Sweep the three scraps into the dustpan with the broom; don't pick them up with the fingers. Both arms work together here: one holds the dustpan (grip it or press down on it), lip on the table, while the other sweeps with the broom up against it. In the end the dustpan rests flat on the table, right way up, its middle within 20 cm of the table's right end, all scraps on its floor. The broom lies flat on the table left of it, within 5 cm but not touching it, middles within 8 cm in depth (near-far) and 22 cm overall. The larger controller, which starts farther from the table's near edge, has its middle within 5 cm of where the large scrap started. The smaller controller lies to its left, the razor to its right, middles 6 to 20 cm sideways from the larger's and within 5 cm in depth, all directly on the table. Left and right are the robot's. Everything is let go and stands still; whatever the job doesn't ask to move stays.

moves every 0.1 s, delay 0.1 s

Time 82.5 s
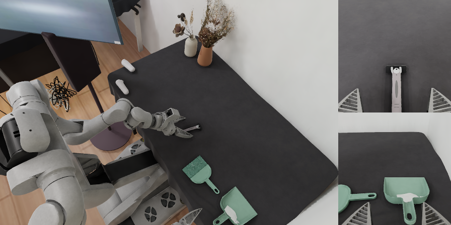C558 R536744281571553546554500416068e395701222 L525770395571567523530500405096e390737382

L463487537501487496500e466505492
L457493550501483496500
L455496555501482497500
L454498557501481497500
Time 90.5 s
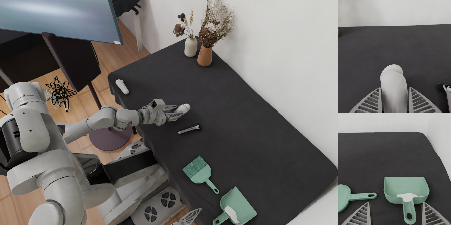C558 R536744281571553546554500416068e395701222 L515764416577548542548500413036e369739379

L501497502
L501497502
L501497502
L500498501
hold
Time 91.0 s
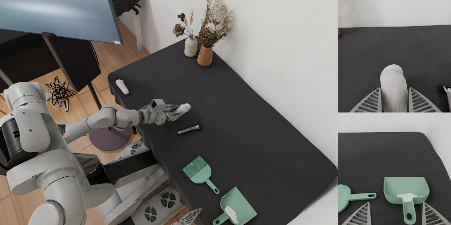C558 R536744281571553546554500416068e395701222 L516764417577547543548500413036e369738379

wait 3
L500502500500500501490
L499505499499500503490
L498507499498500504490
L499505499498500503490
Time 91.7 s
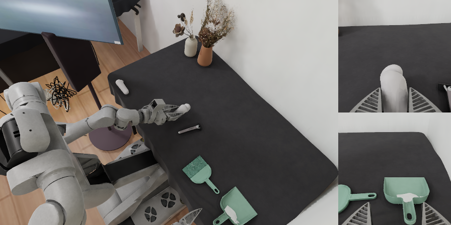C558 R536744281571553546554500416068e395701222 L515765417576549542548500412036e370739379

L499503499498500503490
L498504499498500503490
L499505499498499503490
L499504499499499503490
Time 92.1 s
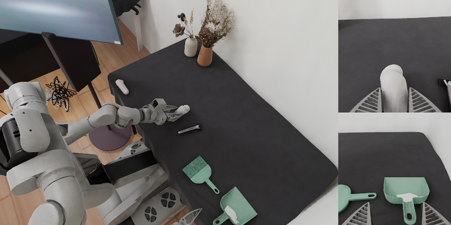C558 R536744281571553546554500416068e395701222 L515766416574553541548500412036e372739379

L499505498499500503490
L499506498498500503490
L498506499498500504490
L499505499498500503490
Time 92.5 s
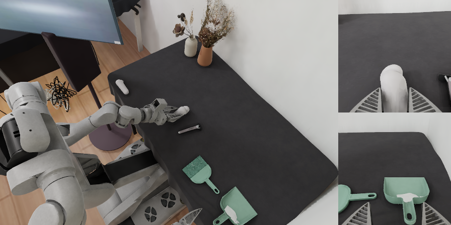C558 R536744281571553546554500416068e395701222 L514768416572557540549500413036e375739378

L500504499
L500505499
L499506498
L500500500
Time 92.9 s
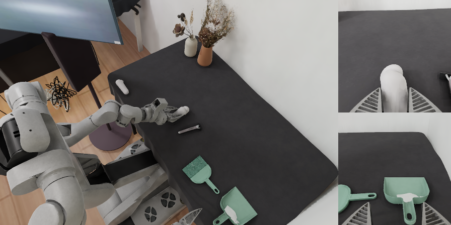C558 R536744281571553546554500416068e395701222 L514769416571558540549500413036e376739378

L500500500500500500490
hold
hold
L500502498
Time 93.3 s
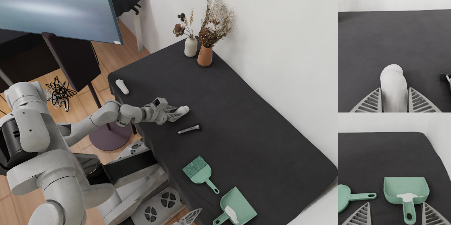C558 R536744281571553546554500416068e395701222 L514768417571558540549500413036e376739378

L500502499
hold
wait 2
L500502500
L500503500
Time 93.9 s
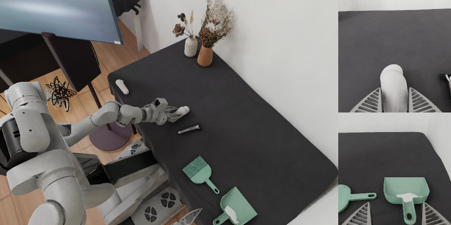C558 R536744281571553546554500416068e395701222 L515769416571558540549500413036e376739378

L499505500
L499506499
L500500500
L500500500
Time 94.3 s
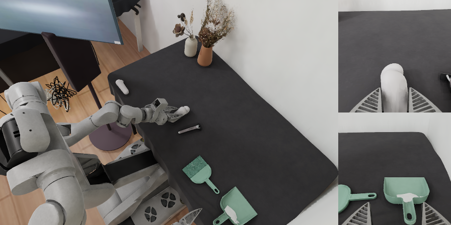C558 R536744281571553546554500416068e395701222 L515769417571558540549500413036e376739378

hold
hold
hold
L500500500500500499540
L500500500500500499540
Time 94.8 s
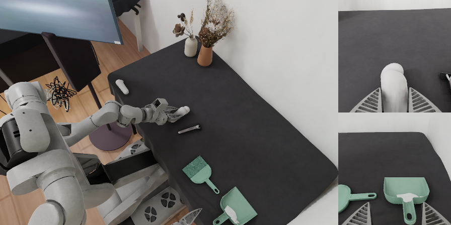C558 R536744281571553546554500416068e395701222 L515769416571558540549500413036e376739378

L500500500500500500540
L500500500500500500540
L500500500500500500530
L500500501500500500516
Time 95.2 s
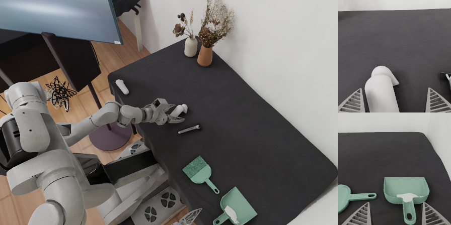C558 R536744281571553546554500416068e395701222 L515769416571558540549500413101e376739378

hold
hold
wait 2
L499496498
L497492498500500499500
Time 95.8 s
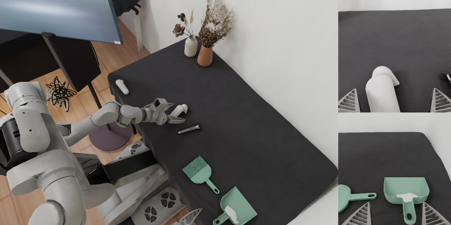C558 R536744281571553546554500416068e395701222 L515769417571558540549500413102e375739378

L492481496501499497500
L487474494502499497500
L474476500502495497500
L463480509503491497500
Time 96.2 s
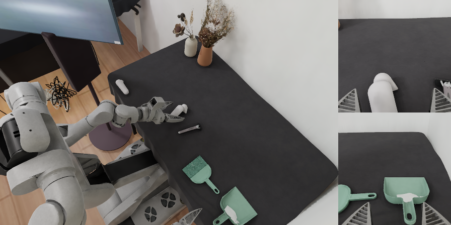C558 R536744281571553546554500416068e395701222 L510760416573554543551500414102e370739374

L448491519502486497500
L438500526502482497500
L430507531502480498500
L429508530502479498500
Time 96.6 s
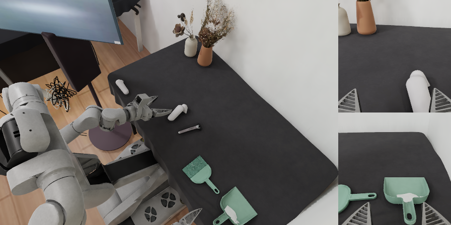C558 R536744281571553546554500416068e395701222 L491757424565549558567499425102e357737366

L429508531503479498500
L429508530503479498500
L429508531503479499500e474479459
L429508530502478499500e483480457
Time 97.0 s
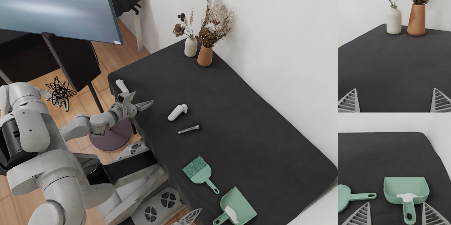C558 R536744281571553546554500416068e395701222 L464758437547543577585500448102e342730355

L430509528502478499500
L429507530503478499500
L446505523502484500500
L463504515501489500500e501493483
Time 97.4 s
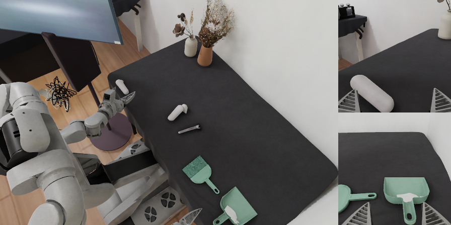C558 R536744281571553546554500416068e395701222 L437761449524540589597500474102e337724344

L482503506501495500500e503496488
L493501501
hold
hold
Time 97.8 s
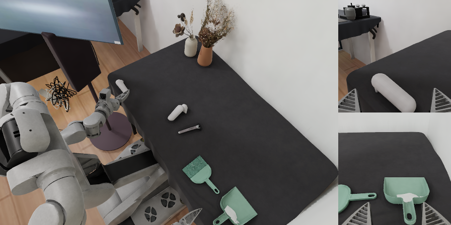C558 R536744281571553546554500416068e395701222 L431762452518539590598500480102e337722340

hold
hold
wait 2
L501505506498499500511
L503510512497498500511
